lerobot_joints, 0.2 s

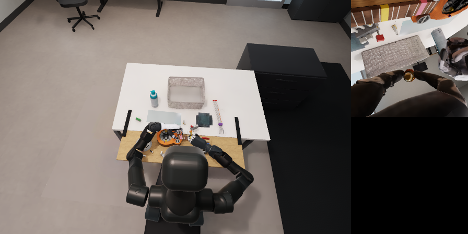R joints -35 -43 45 -10 -103 -2 -23, 447 -63 161, 80 39 -45, -23 90 36, 12, tips -16 98 166, -15 137 176, -33 104 137, -39 104 115, -53 104 115. L joints -50 24 -28 16 1 -2 -54, 435 24 152, -70 -60 -40, 62 -78 9, 36, tips 42 105 149, 42 166 146, 50 116 106, 63 116 91, 86 113 82. Camera -88 29 1286, 52 3 -86, 8 -100 2
{"right_j1.pos": -34.8, "right_j2.pos": -43.0, "right_j3.pos": 45.3, "right_j4.pos": -10.2, "right_j5.pos": -103.5, "right_j6.pos": -2.1, "right_j7.pos": -22.8, "right_grip.pos": 18, "right_thumb_x.pos": -16.2, "right_thumb_y.pos": 97.7, "right_thumb_z.pos": 166.0, "right_index_x.pos": -15.2, "right_index_y.pos": 137.0, "right_index_z.pos": 175.8, "right_middle_x.pos": -33.4, "right_middle_y.pos": 104.4, "right_middle_z.pos": 136.7, "right_ring_x.pos": -38.9, "right_ring_y.pos": 104.2, "right_ring_z.pos": 115.3, "right_little_x.pos": -53.5, "right_little_y.pos": 103.9, "right_little_z.pos": 114.7, "left_j1.pos": -49.5, "left_j2.pos": 23.9, "left_j3.pos": -27.8, "left_j4.pos": 16.5, "left_j5.pos": 0.7, "left_j6.pos": -2.4, "left_j7.pos": -53.7, "left_grip.pos": 60, "left_thumb_x.pos": 41.7, "left_thumb_y.pos": 105.3, "left_thumb_z.pos": 148.6, "left_index_x.pos": 41.8, "left_index_y.pos": 166.4, "left_index_z.pos": 145.9, "left_middle_x.pos": 49.9, "left_middle_y.pos": 116.3, "left_middle_z.pos": 106.3, "left_ring_x.pos": 62.6, "left_ring_y.pos": 115.7, "left_ring_z.pos": 91.1, "left_little_x.pos": 85.6, "left_little_y.pos": 113.3, "left_little_z.pos": 82.0}

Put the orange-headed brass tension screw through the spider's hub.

{"right_j1.pos": -34.9, "right_j2.pos": -44.1, "right_j3.pos": 47.7, "right_j4.pos": -8.6, "right_j5.pos": -109.8, "right_j6.pos": 1.7, "right_j7.pos": -29.4, "right_grip.pos": 0, "right_thumb_x.pos": -16.2, "right_thumb_y.pos": 97.7, "right_thumb_z.pos": 166.1, "right_index_x.pos": -15.2, "right_index_y.pos": 136.7, "right_index_z.pos": 175.7, "right_middle_x.pos": -33.4, "right_middle_y.pos": 104.4, "right_middle_z.pos": 136.7, "right_ring_x.pos": -38.9, "right_ring_y.pos": 104.2, "right_ring_z.pos": 115.3, "right_little_x.pos": -53.5, "right_little_y.pos": 103.9, "right_little_z.pos": 114.7, "left_j1.pos": -49.6, "left_j2.pos": 24.7, "left_j3.pos": -29.2, "left_j4.pos": 15.8, "left_j5.pos": -0.5, "left_j6.pos": -1.3, "left_j7.pos": -52.3, "left_grip.pos": 68, "left_thumb_x.pos": 41.7, "left_thumb_y.pos": 105.5, "left_thumb_z.pos": 148.5, "left_index_x.pos": 41.8, "left_index_y.pos": 166.0, "left_index_z.pos": 145.9, "left_middle_x.pos": 49.9, "left_middle_y.pos": 116.3, "left_middle_z.pos": 106.3, "left_ring_x.pos": 62.6, "left_ring_y.pos": 115.7, "left_ring_z.pos": 91.1, "left_little_x.pos": 85.6, "left_little_y.pos": 113.3, "left_little_z.pos": 82.0}
